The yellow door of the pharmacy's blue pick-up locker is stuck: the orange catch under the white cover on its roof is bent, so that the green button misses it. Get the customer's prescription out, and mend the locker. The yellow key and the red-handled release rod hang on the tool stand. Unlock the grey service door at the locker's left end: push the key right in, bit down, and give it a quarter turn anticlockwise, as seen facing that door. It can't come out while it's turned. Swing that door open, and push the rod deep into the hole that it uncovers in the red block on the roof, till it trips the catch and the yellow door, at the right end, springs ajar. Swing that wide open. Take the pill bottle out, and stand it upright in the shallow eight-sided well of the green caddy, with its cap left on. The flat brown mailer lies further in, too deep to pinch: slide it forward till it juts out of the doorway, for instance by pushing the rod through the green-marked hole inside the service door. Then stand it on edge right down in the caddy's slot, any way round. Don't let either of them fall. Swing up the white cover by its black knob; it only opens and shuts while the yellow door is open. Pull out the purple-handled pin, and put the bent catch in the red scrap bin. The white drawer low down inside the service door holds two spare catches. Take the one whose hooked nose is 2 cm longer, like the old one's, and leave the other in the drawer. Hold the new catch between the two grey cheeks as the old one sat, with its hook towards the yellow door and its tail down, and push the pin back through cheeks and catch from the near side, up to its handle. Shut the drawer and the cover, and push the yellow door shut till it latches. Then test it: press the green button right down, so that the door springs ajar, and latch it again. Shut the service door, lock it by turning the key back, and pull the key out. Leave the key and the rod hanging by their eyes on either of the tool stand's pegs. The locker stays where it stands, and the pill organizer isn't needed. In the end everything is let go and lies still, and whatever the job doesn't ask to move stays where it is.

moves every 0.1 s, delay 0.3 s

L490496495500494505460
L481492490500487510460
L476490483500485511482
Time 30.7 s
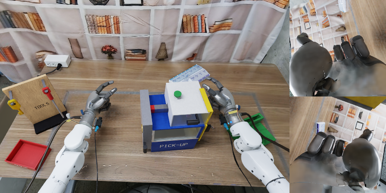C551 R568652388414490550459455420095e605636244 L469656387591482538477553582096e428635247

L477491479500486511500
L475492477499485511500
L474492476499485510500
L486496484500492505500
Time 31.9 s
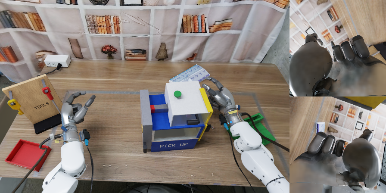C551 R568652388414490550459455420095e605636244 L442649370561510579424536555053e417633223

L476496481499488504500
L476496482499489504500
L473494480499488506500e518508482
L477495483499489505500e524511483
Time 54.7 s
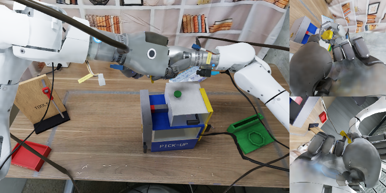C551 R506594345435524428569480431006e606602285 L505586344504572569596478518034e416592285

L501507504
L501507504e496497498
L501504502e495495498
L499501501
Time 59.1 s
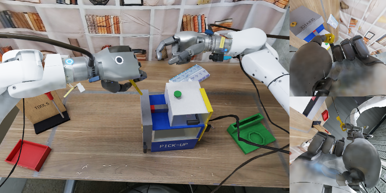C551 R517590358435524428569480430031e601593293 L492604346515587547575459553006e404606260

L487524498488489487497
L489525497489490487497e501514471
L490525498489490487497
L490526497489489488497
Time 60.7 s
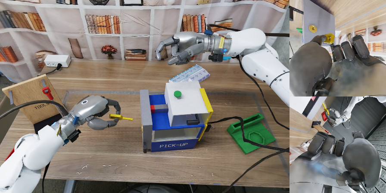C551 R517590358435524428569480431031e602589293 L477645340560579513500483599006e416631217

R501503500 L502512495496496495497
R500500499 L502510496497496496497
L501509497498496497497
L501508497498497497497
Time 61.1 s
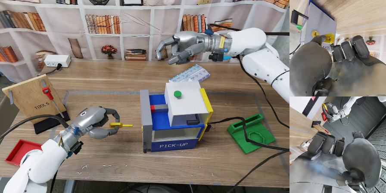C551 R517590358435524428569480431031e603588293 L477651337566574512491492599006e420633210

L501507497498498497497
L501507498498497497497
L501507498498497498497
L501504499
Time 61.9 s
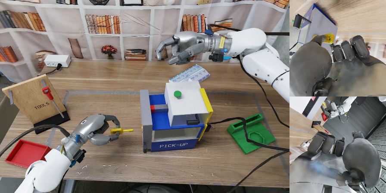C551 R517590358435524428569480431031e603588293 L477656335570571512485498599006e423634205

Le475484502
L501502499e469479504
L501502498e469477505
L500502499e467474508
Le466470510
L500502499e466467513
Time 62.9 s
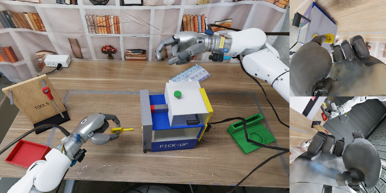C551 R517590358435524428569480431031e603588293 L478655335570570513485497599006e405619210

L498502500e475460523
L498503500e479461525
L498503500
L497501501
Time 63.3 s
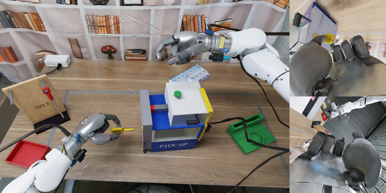C551 R517590358435524428569480431031e603588293 L478655335570570513485497599006e398611215

L497499502
L498499501
hold
hold
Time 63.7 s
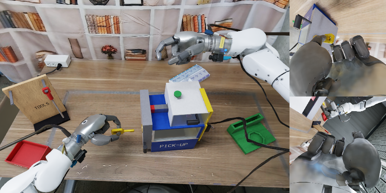C551 R517590358435524428569480431031e603588293 L478656335569571512485498599006e394604220

hold
hold
hold
hold
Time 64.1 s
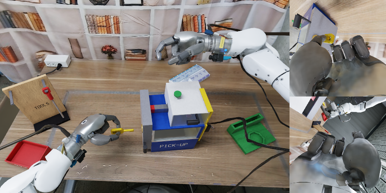C551 R517590358435524428569480431031e603588293 L477656335569571513484498599006e393602221

hold
L505500502501501499497
L511500504501503499497
L513499505501503499497
L512498506502502499497e508517502
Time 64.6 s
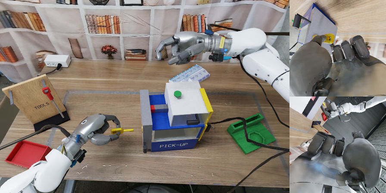C551 R517590358435524428569480431031e603588293 L478656335570570512485498599006e394603221

L507499504e507514499
L505499503
L504499502
L506499501
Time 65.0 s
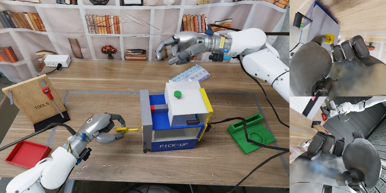C551 R517590358435524428569480431031e603588293 L483656336571569511488497599006e395607222

L508499501
L507499501
L506499501
L507499501
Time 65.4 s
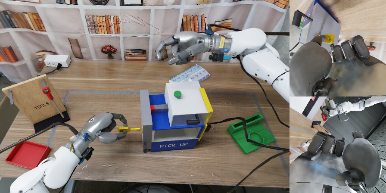C551 R517590358435524428569480431031e603588293 L484656337571569511487497599006e396608222

L506499501
L504499500
L502499500
hold
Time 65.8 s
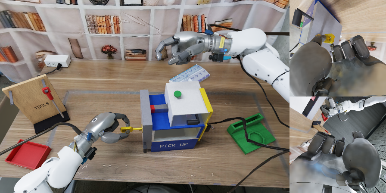C551 R517590358435524428569480431031e603588293 L487657337571569511487497599006e397610223

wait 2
L504499501
L508499501
L509499501
L508499500
L506499500
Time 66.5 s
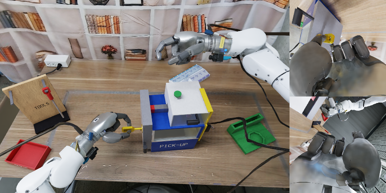C551 R517590358435524428569480431031e603588293 L488656337571569511488496599006e398611223

L507499500
L508499501
L507499501
L503499500
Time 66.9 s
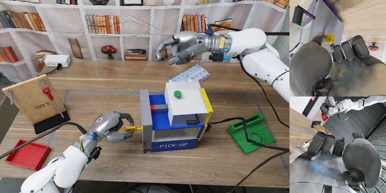C551 R517590358435524428569480431031e603588293 L491656337571570512487496599006e398612224

L502499499
L502499499
L502499499
L502499499
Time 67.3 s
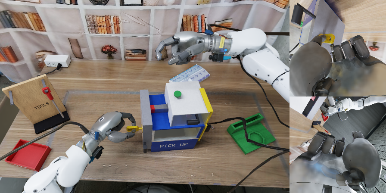C551 R517590358435524428569480431031e603588293 L492657338571570512487496599006e399613224

L502499499
L502499499
L502499499
L502499499
L502499499
L502499499
L502499499
L502499499
L502499499493498493497
L502498499486496487497
L502498499483495485497
L501498499483496486497
L501498499482496486497
L501497500481496487497
L502497501481496488497
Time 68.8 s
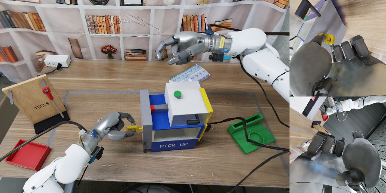C551 R517590358435524428569480431031e603588293 L492657337582557502482522596006e400615223

L502497501481496489497
L501497501481495489497
L501497501481494490497
L501497501481494491497
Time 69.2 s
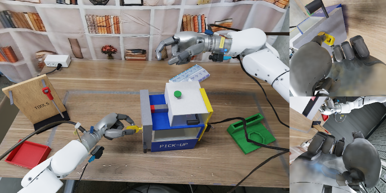C551 R517590358435524428569480431031e603588293 L492657337590543494482548586006e402617224

L501496501481494491497
L501496502483494492497
L501496502484494494497
L501496502485494495497
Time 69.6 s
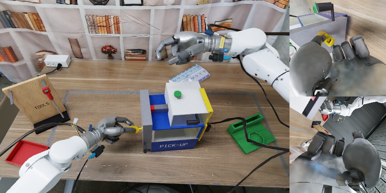C551 R517590358435524428569480431031e603588293 L492657337595529492483573567006e404620227

L501496502485494495497
L501497502485494494497
L501497502485494494497
L501497502484494495497
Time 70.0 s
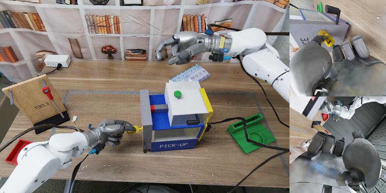C551 R517590358435524428569480431031e603588293 L492657337598519496484589543006e408624232

L501497502484494496497e514507523
L501497503484493496497e514506524
L501498503484493496497
L501498503484494497497
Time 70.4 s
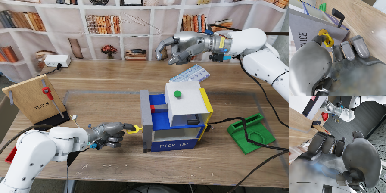C551 R517590358435524428569480431031e603588293 L492657338599514501486596523006e414629238

L501499503484494497497e484480521
L501499503484494498497e471468519
L501500502483493499497
L501500503490496499497
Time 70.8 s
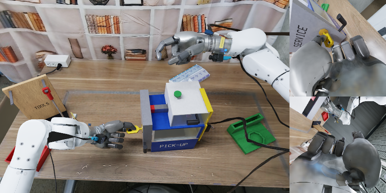C551 R517590358435524428569480431031e603588293 L492657337599511508489599496006e416627247

L501500503
L502499502
L501498501
L501498501
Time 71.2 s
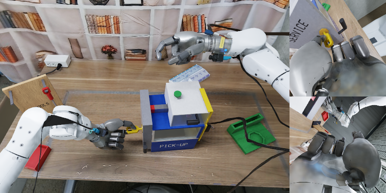C551 R517590358435524428569480431032e603588293 L492657338599513511490598481006e408617252

L501498501
L501498501
L501498501
L501498501
L501498501
L501498501
L501498501
L501498501
L501498501500500499533
L501498501500500499533
L501499501500500500520
L499502500
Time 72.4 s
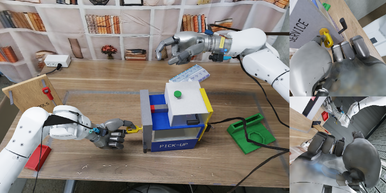C551 R517590358435524428569480431032e603588293 L492657338599512512490598481010e408617252

hold
hold
hold
L486499498
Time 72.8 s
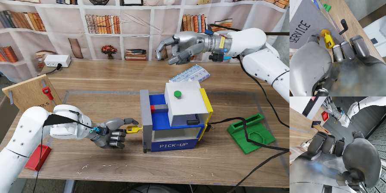C551 R517590358435524428569480431032e603588293 L492656338599511512491598481034e407617252

L473498497
L465498498507500502500e479481480
L466498498513502504500e478482472
L476499492516504506500
L485500490517504506500
L493501487517503505500e490494460
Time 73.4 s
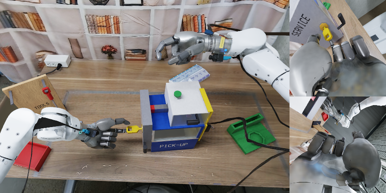C551 R517590358435524428569480431032e603588293 L481656338599513511488599491034e402613246

L495502486518503505500e490491458
L497505483517503507500
L501506481516502506500
L504505481517502506500
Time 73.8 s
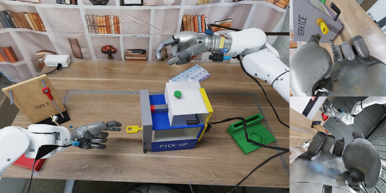C551 R517590358435524428569480431032e603588293 L476655337598518511480597515034e398611234

L505506481516502506500
L508506480516501506500
L509506481516501507500
L512507480516501507500
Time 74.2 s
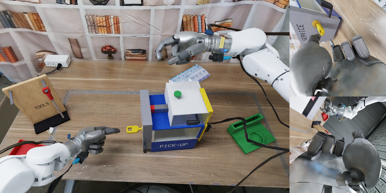C551 R517590358435524428569480431032e603588293 L475656333596525515471587541034e397610218

L513508481516500507500
L515508481515500507500
L516507482515500507500
L517506483515500507500
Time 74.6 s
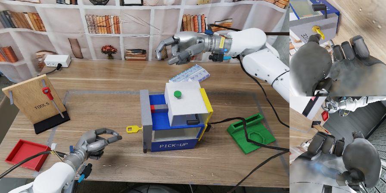C551 R517590358435524428569480431032e603588293 L476657328592531522462568562034e399610206

L517508484514500508500
L518508486515500508500
L518506488515500508500
L517505490514500508500
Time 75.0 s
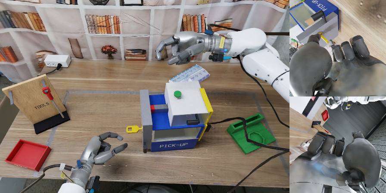C551 R517590358435524428569480431032e603588293 L481658323588536531454546576034e401611201

L516504493512500507500
L513503495509500505500
L508502498504500502500
L506501498504499502500
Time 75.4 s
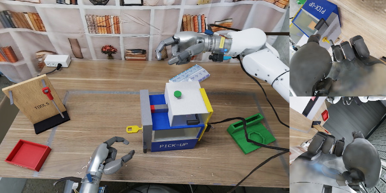C551 R517590358435524428569480431032e603588293 L487659318583539540450521584034e405616199

L506500498506499504500e511509494
L508501497506500504500e513511493
L507501498506500503500
L507502498506499503500
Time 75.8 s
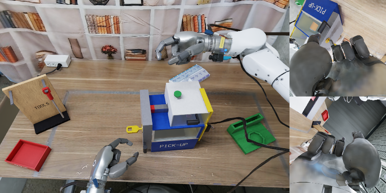C551 R517590358435524428569480431032e603588293 L491659317581540544449511585034e408619199

L505501499504500502500
L503501500
Le505502495
Le505502494
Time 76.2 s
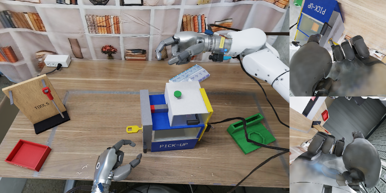C551 R517590358435524428569480431032e603588293 L493660316579540547448501585034e412622198

hold
hold
hold
hold
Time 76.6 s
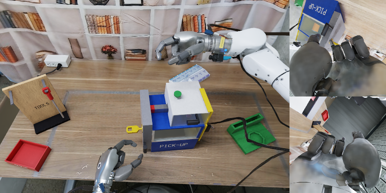C551 R517590358435524428569480431032e603588293 L494660316579539547448500586034e413624197

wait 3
L506504502
L511507505
L511506505499500500500
L509504505
L509504505e512509498
L508504504e513509498
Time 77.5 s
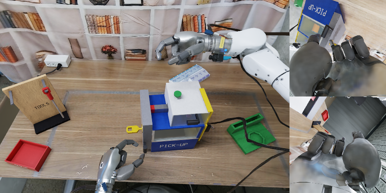C551 R517590358435524428569480431032e603588293 L496661317579540547448500586034e415625197

L504502503
L504501504
L506502504
L507504504
